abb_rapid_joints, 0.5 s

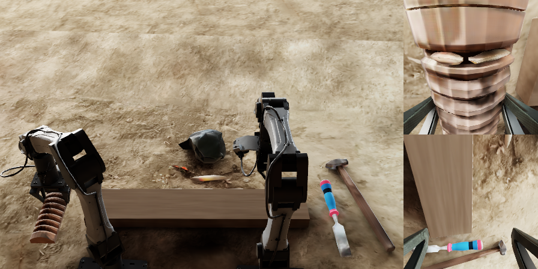R joints 5 85 84 -81 1 -88, 277 -208 201, 15 0 -99, 99 5 15, 98. L joints 47 97 71 -67 0 45, 195 440 87, -3 -3 -100, 3 -100 3, 72. Camera -841 -82 1266, 76 5 -65, 6 -100 0
T_ROB_R: MoveAbsJ [5.4,84.6,84.1,-80.7,1.1,-87.8], vmax, fine, tool0;
T_ROB_R: g_MoveTo 98.2;
T_ROB_L: MoveAbsJ [47.2,96.7,70.8,-66.7,0.1,45.2], vmax, fine, tool0;
T_ROB_L: g_MoveTo 72.0;

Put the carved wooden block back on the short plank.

T_ROB_L: MoveAbsJ [47.1,94.9,71.6,-67.2,-0.1,45.1], vmax, fine, tool0;
T_ROB_L: g_MoveTo 31.3;
